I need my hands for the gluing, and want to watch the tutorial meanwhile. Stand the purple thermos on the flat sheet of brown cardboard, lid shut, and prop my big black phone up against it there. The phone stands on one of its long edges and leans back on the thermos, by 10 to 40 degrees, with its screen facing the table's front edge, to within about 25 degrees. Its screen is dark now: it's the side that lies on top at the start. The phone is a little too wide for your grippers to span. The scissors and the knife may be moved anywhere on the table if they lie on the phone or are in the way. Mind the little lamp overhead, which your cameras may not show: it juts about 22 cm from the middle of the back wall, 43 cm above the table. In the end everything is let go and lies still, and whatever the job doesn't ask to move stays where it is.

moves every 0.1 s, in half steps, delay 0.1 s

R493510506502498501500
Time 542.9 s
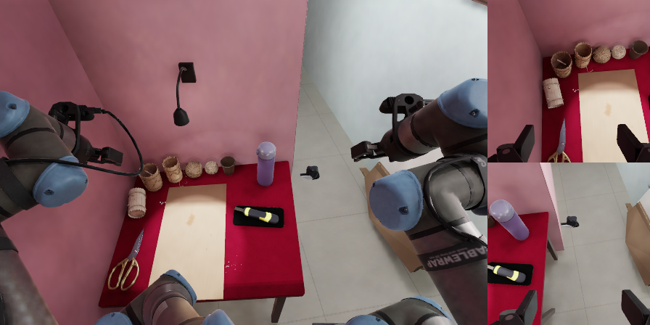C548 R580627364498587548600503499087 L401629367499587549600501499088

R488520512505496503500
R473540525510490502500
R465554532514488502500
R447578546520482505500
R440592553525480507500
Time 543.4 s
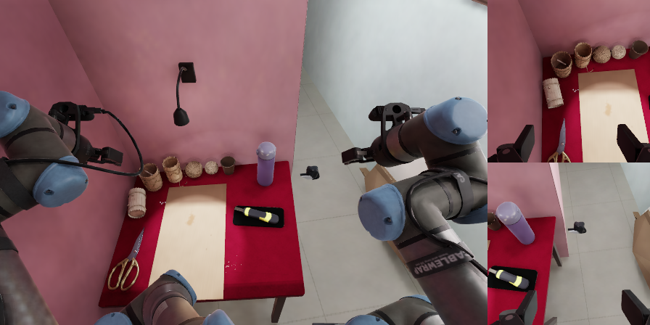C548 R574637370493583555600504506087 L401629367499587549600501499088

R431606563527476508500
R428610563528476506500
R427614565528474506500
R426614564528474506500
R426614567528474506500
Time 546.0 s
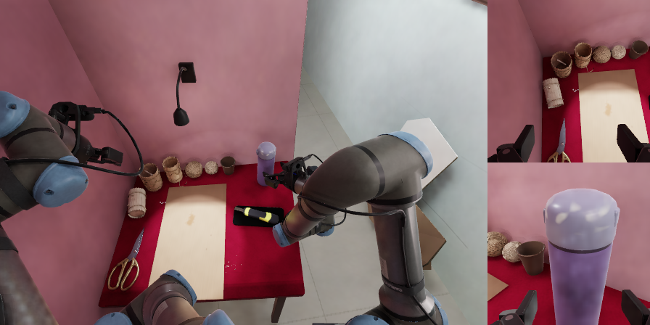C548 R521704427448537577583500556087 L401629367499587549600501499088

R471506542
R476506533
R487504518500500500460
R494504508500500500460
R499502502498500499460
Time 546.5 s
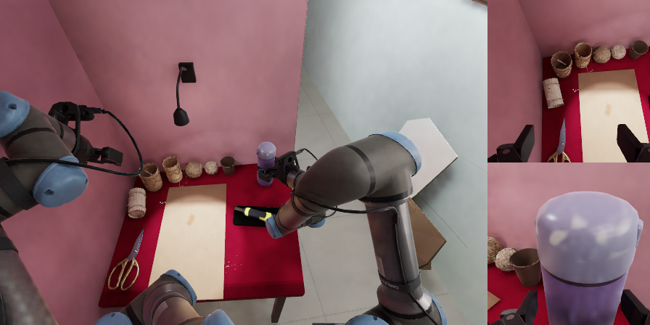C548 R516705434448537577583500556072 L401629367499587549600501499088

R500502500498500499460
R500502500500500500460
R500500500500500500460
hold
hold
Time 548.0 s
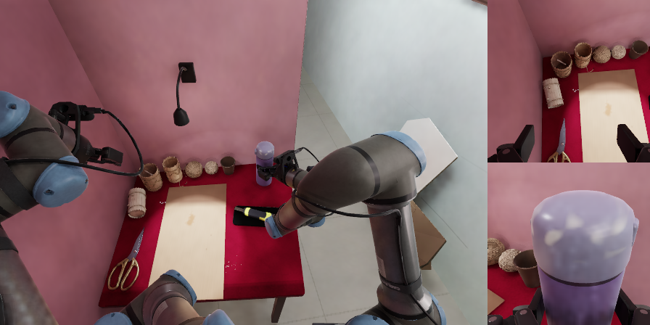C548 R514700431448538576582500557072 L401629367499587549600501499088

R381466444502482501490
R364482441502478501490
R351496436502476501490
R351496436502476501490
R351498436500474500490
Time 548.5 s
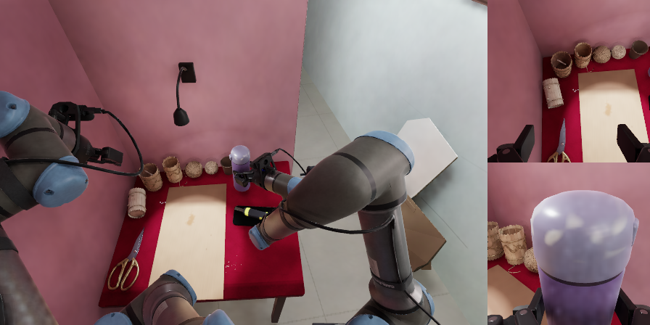C548 R484696418436538567572500569072 L401629367499587549600501499088

R350498438499474502490
R350498438499474502490
R350498438502476501490
R370510443502480501490
R390522453502484501490
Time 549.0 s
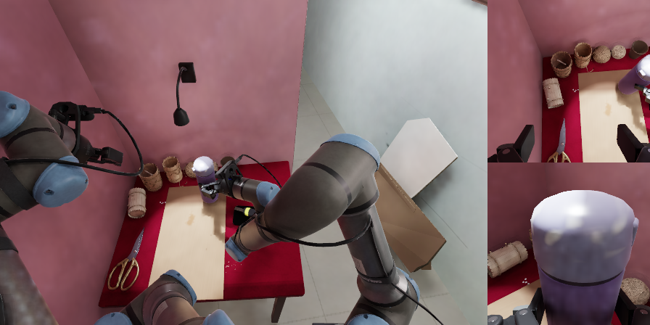C548 R450697404424538553557500582072 L401629367499587549600501499088

R429534469500492500490
R452536480
R481524493
R490508498
R499496502
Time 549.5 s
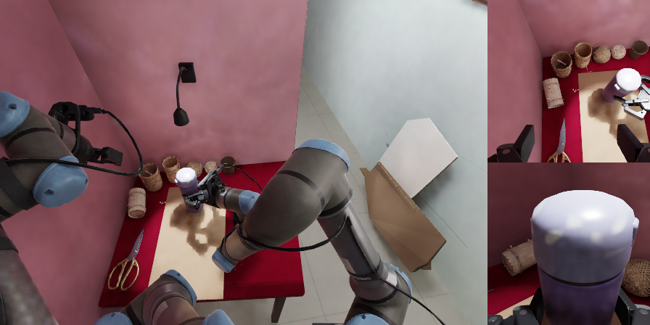C548 R440703399423538550554500584072 L401629367499587549600501499088

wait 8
R500502500
R500504500
R500506500
R500506500
R500506500
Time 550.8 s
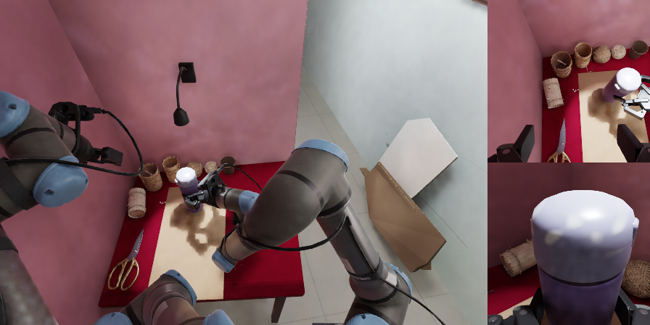C548 R440703399422538550554500584072 L401629367499587549600501499088

R500506500
R500506500
R500506500
R500506500
R500506500
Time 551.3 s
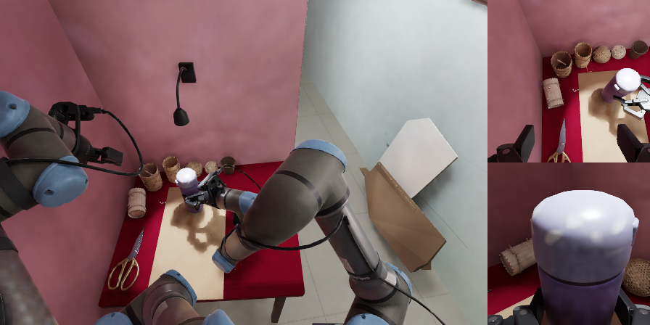C548 R440704399422538550554500584072 L401629367499587549600501499088

R500500500
hold
hold
hold
R500500500500500500515
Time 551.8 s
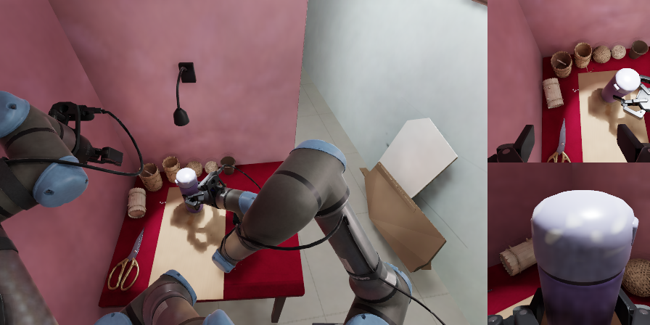C548 R440704399422538550554500584072 L401629367499587549600501499088

R500500500500500500515
R500500500500500500515
R500500500500500500511
hold
hold
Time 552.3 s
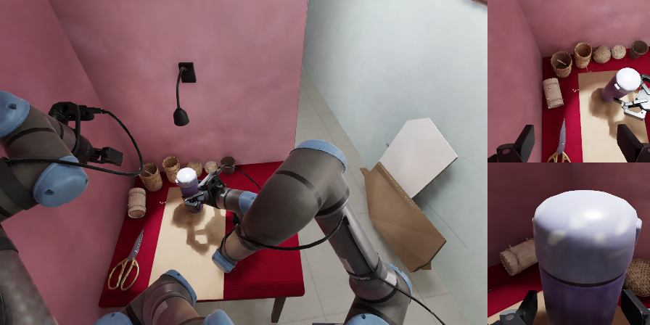C548 R440704399422538550554500584087 L401629367499587549600501499088

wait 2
R519496489
R535492477
R563484459
R577480450500502500500
R589490456483528494500
R590502469467554486500
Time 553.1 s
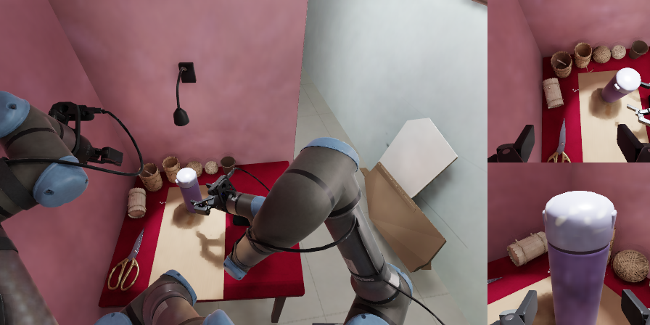C548 R454702391425540553558501582087 L401629367499587549600501499088

R580512485453576482500
R572514492452578480500
R566516496451580481500
R566516496450580483500
R564516495452584489500
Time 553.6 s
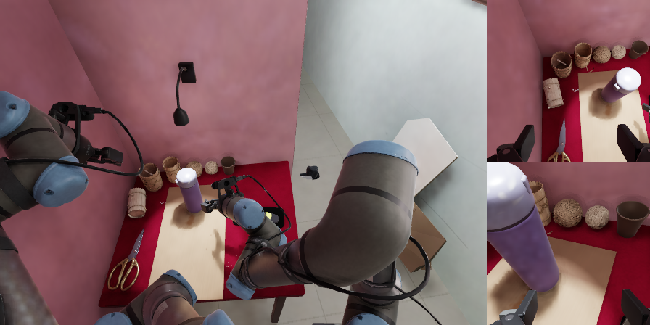C548 R471706389471572564595511530087 L401629367499587549600501499088

R564516495452584493500
R563516492456586499495
R564516495458586505495
R561516493464590512490
R560516495466590515495
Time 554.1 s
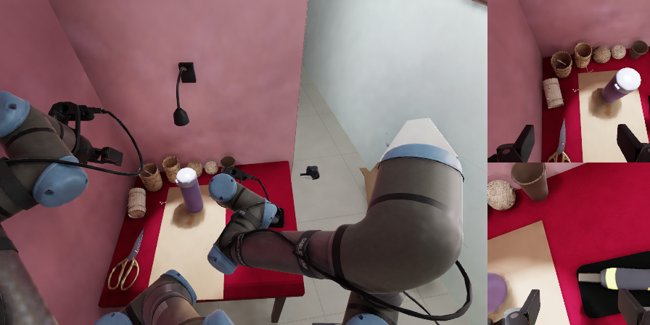C548 R486709388508591541591510460082 L401629367499587549600501499088

R559520492471590519489
R558518494475590521494
R556518493480592524489
R554518494480592524494
R554522494481592526489
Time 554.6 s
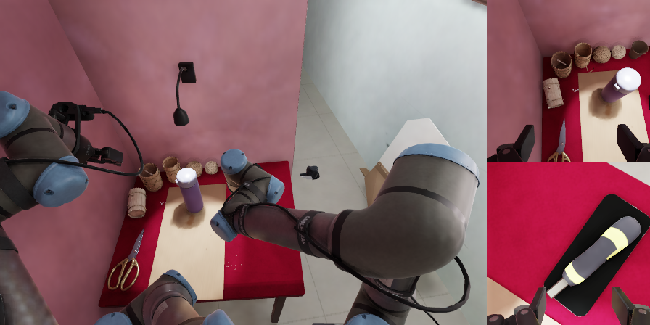C548 R499713386511598514539509408065 L401629367499587549600501499088

R553526496482592525494
R541542497486584520491
R530556497489574515500
R514562498495552506500
R505556498499538502500
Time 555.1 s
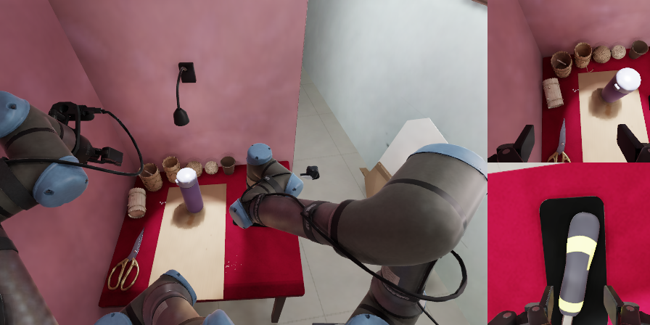C548 R507722385499600500477500403056 L401629367499587549600501499088

R500534500500518500500
R501516498500508500500
hold
hold
hold
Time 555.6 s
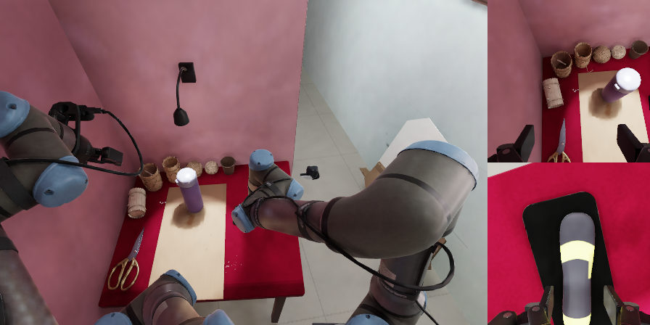C548 R507726385500600500469500405056 L401629367499587549600501499088

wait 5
R500504500
R500504500
R500506500
R500504500
R502506501
R502504501
R502506501
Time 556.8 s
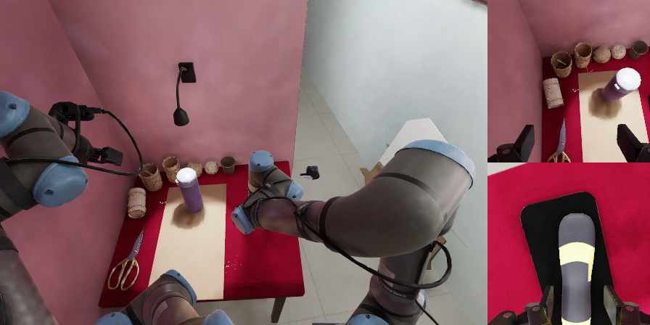C548 R508728385500600500469500405056 L401629367499587549600501499088

R502504501
R501506503
R501504503
R501506503
R502504501
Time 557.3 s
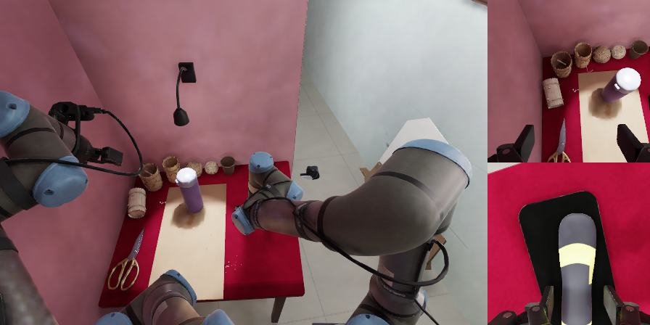C548 R508729385500600500469500405056 L401629367499587549600501499088

R504506502
R504504502
R501506503
R502504501
R502506501498500499500
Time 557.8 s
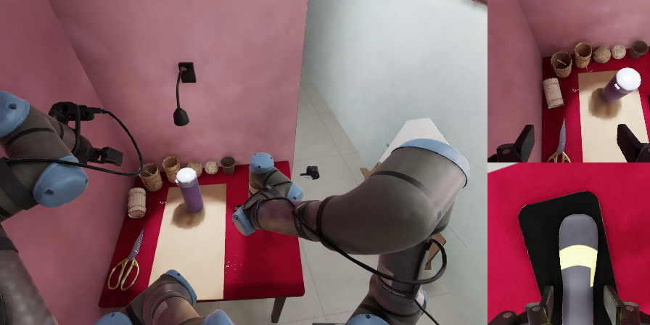C548 R508730385500600500469500405056 L401629367499587549600501499088

R502504501
R501504503
R501504503
R501504503
R499504502
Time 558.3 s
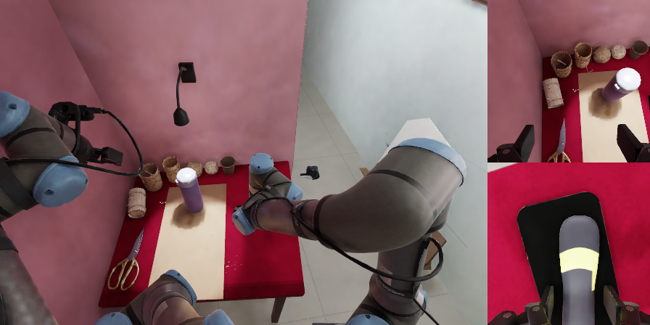C548 R508731385501600500469500405056 L401629367499587549600501499088

R500504500
R500506500
R502506501
R501506503
R499504502
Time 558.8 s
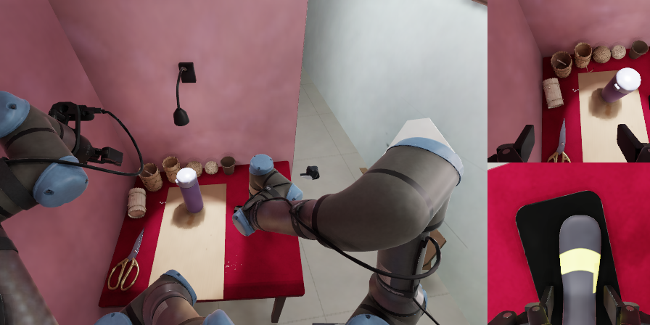C548 R509733385501600500469500405056 L401629367499587549600501499088

R500504500
R500504500
R500506500
R499506502
R500500500
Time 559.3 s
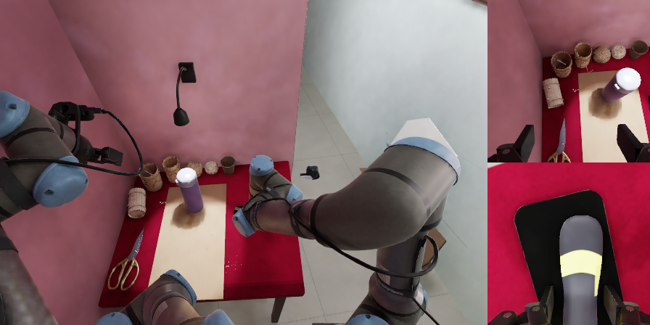C548 R509734386500600500469500405056 L401629367499587549600501499088

R500500500
R501498498
R500496500
R500494500
R499492502
R496494503
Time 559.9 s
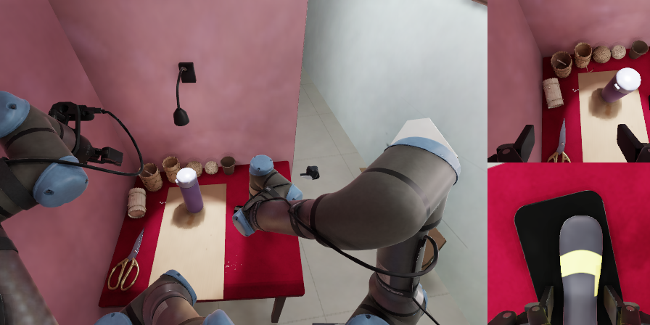C548 R509733385501600499469500405056 L401629367499587549600501499088

R496494503
R496488505
R497482505503500504500
R497484505503500504460
R498490504501500503460
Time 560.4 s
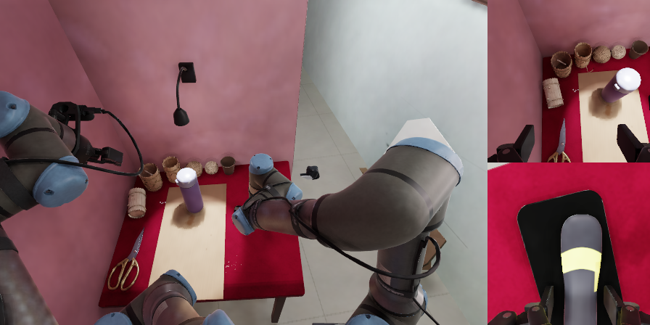C548 R508731386500600500469500405055 L401629367499587549600501499088

R499496502500500500460
R499496502500500500461
R499498502502500501463
R497498501502500501463
R497498501500500500463
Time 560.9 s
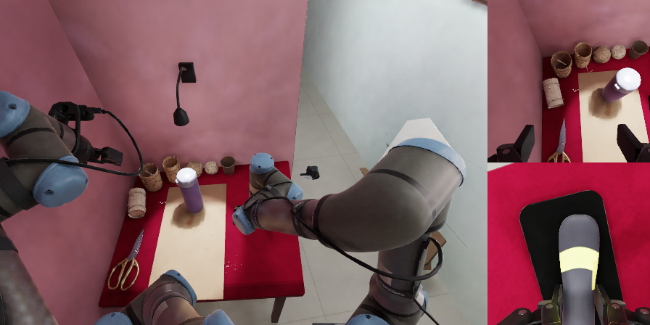C548 R508731386500600500469500405037 L401629367499587549600501499088

hold
hold
hold
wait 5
R503482499
R501464498
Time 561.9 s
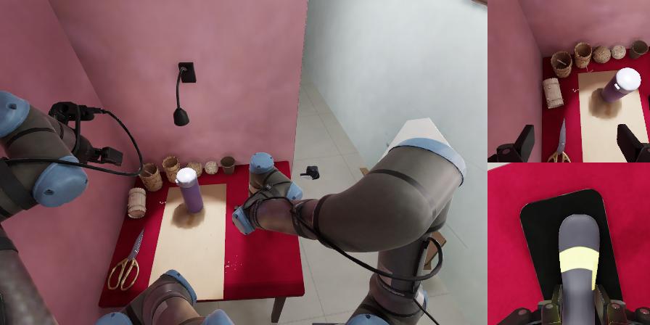C548 R508731386500600500469500405037 L401629367499587549600501499088

R498450472502494501490
R491452445502488501490
R489470402502480501490
R485486382500476500490
R486510383500476500490
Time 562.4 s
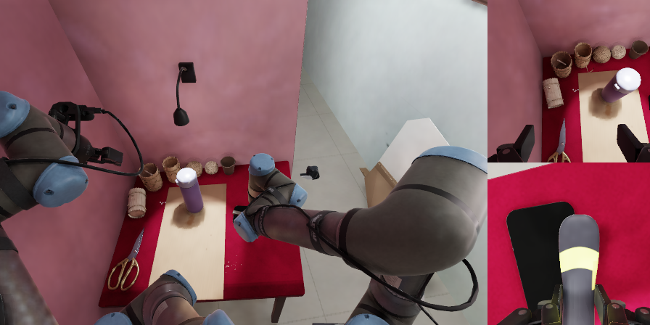C548 R507723371500600500479500402037 L401629367499587549600501499088

R486522398500480500490
R492540441500488500490
R495550473
R498546499
R500536500
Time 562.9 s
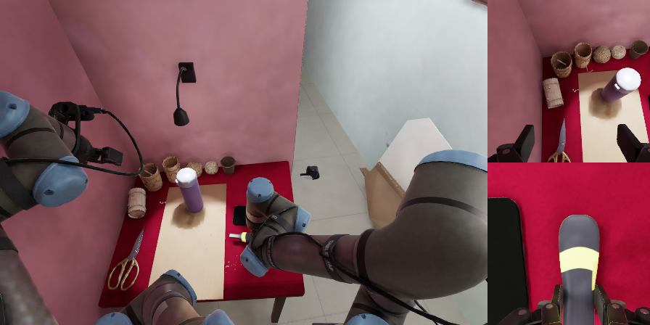C548 R505731358500600500488500401037 L401629367499587549600501499088

R500516500
R500508500
hold
hold
R500500500500500500520
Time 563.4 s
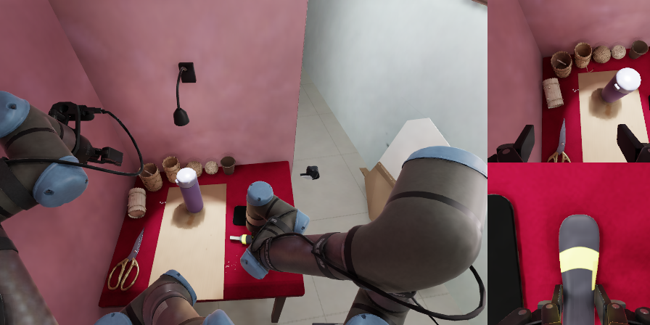C548 R505733358500600500488500401037 L401629367499587549600501499088

R500500500500500500520
R500500500500500500520
R500500500500500500513
R496478503
R495454506
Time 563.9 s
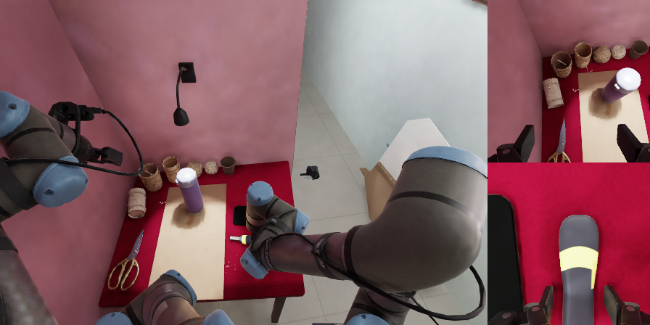C548 R505733358500600500488500401057 L401629367499587549600501499088

R463454540
R435472573502498501500
R406492606500496500491
R400496614500496500491
R407506609498496499488
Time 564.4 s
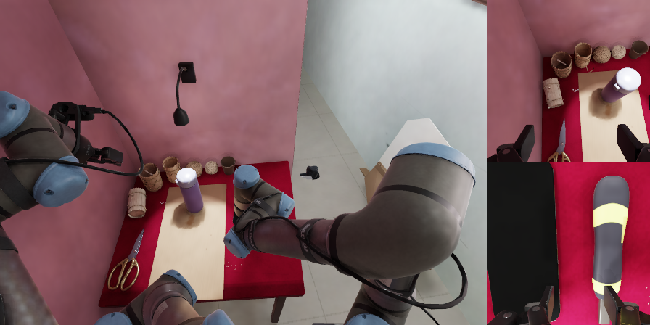C548 R491726375500600500490500400048 L401629367499587549600501499088

R418514594
R447528561
R467536537
R490528513
R495512506
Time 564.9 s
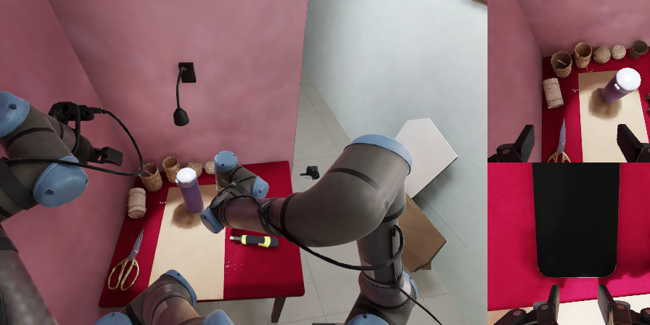C548 R479732388500600500491500400044 L401629367499587549600501499088

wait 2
R500506500
R498510499
R499516497
R501516498
R501512498
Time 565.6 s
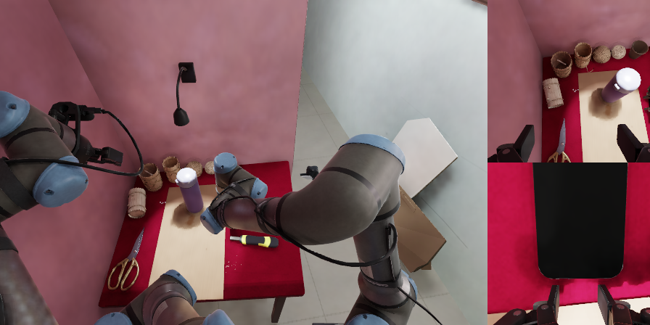C548 R479734388500600500491500400044 L401629367499587549600501499088

R500506500
R501502498
hold
hold
hold
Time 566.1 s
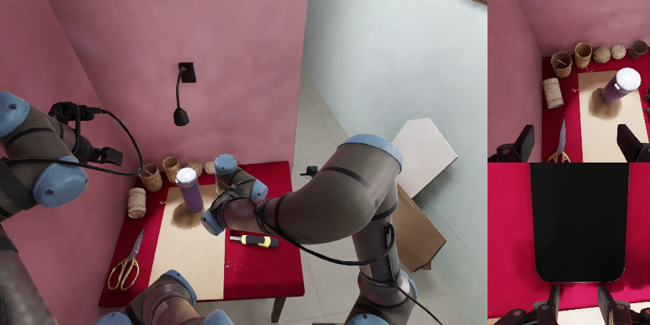C548 R479735388500600500491500400044 L401629367499587549600501499088

hold
R507500499
R514500498
R528500498
R534498498
R543498498
R546498497
R552498498
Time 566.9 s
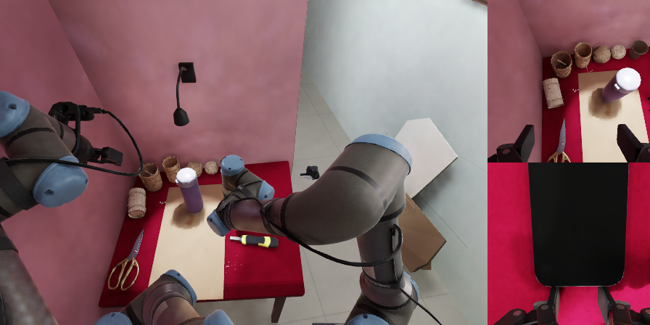C548 R487735387500600500491500400044 L401629367499587549600501499088

R553498496
R555498497
R555498497
R555498497
R555496497
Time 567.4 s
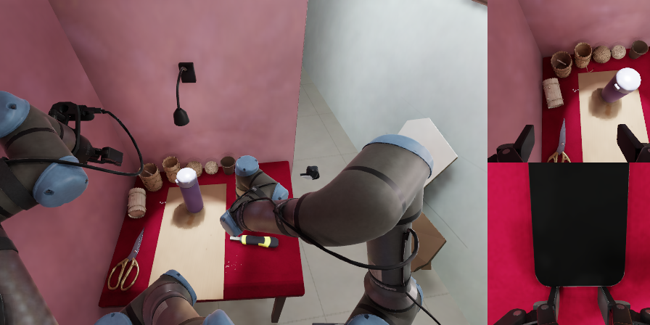C548 R499735386500600500491500400044 L401629367499587549600501499088

R553498496
R555498497
R546498495
R541498497
R522498499
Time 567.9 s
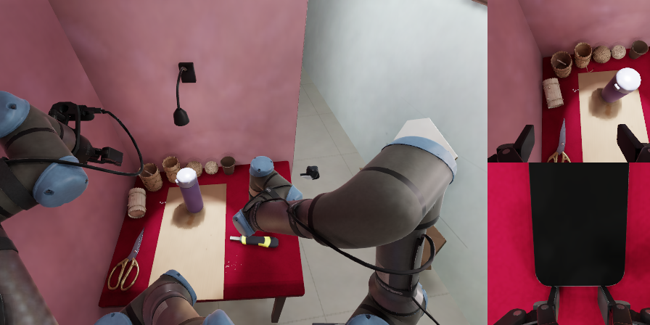C548 R510735385500600500491500400044 L401629367499587549600501499088

R511498501
hold
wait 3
R493484501
R486468502
R497438505494502504500
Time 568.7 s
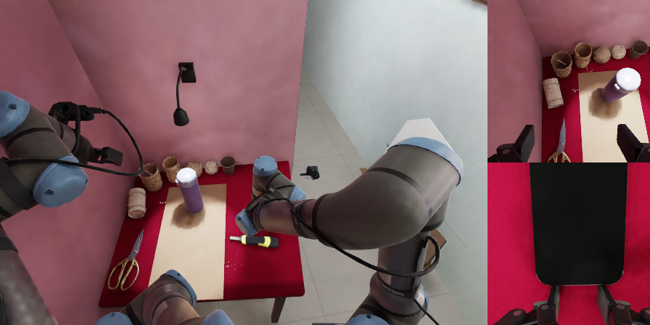C548 R510732385500600499491499400044 L401629367499587549600501499088

R517420506488504507500
R558432512466510520500
R586458514452514526500
R608478520441518532500
R607480517439518531500
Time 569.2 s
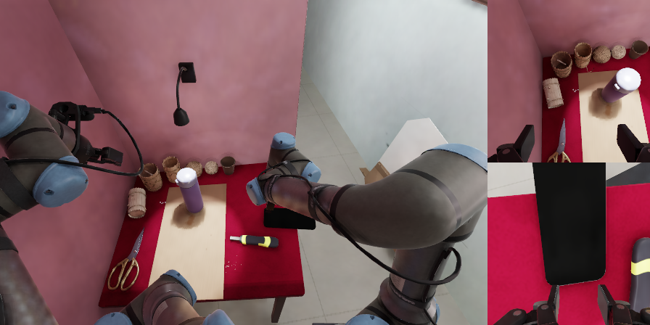C548 R523720387485595474486472405044 L401629367499587549600501499088

R608480520439518531505
R608480520441518532505
R606486519441518532506
R602490519441520532500
R581524516441518532500
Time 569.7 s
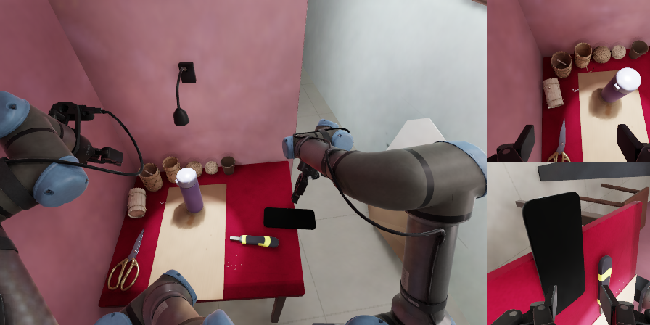C548 R547715392457566438486428432050 L401629367499587549600501499088

R563554512442518530500
R528584506452514526500
R507592503462512520500
R494578499476508513500
R496558500483506508500
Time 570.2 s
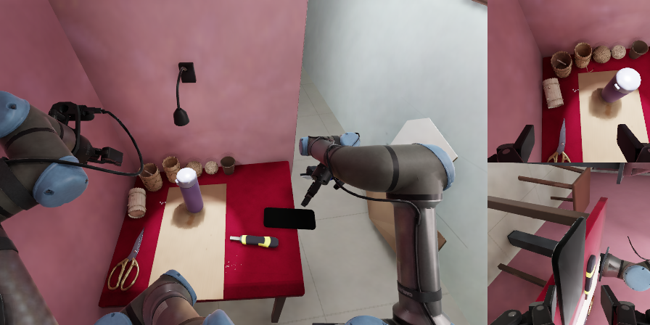C548 R554731393441532426496407463050 L401629367499587549600501499088

R500526500492502503500
R500514500
hold
R500504500
hold
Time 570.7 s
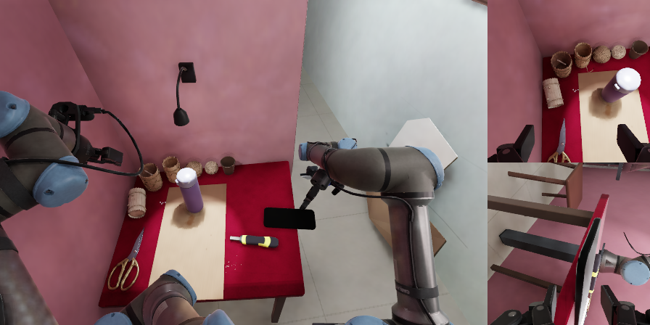C548 R554734393439529426497406466050 L401629367499587549600501499088

hold
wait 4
R495500482
R492500465
R485498447
R484494444
